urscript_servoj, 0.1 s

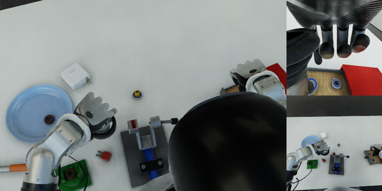R joints -2 -54 16 -18 -60 23 45, 283 -259 61, -2 -8 -100, -99 15 1, 31, tips -6 -68 136, -7 -114 134, 5 -76 88, 19 -80 85, 30 -85 75. L joints -10 39 -8 -19 59 -37 -43, 277 118 83, 17 12 -98, 60 -80 1, 69, tips -10 57 138, -10 141 132, 7 79 84, 22 81 85, 36 82 77. Camera -32 94 714, 48 -14 -86, -27 -96 0
servoj([-0.0272, -0.9402, 0.2784, -0.3170, -1.0422, 0.3970, 0.7864]) # right
rq_move(160) # right
set_thumb([-0.006, -0.068, 0.136]) # right
set_index([-0.007, -0.114, 0.134]) # right
set_middle([0.005, -0.076, 0.088]) # right
set_ring([0.019, -0.080, 0.085]) # right
set_little([0.030, -0.085, 0.075]) # right
servoj([-0.1763, 0.6864, -0.1343, -0.3295, 1.0271, -0.6439, -0.7521]) # left
rq_move(48) # left
set_thumb([-0.010, 0.057, 0.138]) # left
set_index([-0.010, 0.141, 0.132]) # left
set_middle([0.007, 0.079, 0.084]) # left
set_ring([0.022, 0.081, 0.085]) # left
set_little([0.036, 0.082, 0.077]) # left

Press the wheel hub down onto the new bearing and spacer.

rq_move(151) # right
set_thumb([-0.006, -0.069, 0.136]) # right
servoj([-0.3030, 0.5864, -0.2354, -0.2094, 1.1099, -0.6130, -0.7610]) # left
rq_move(105) # left
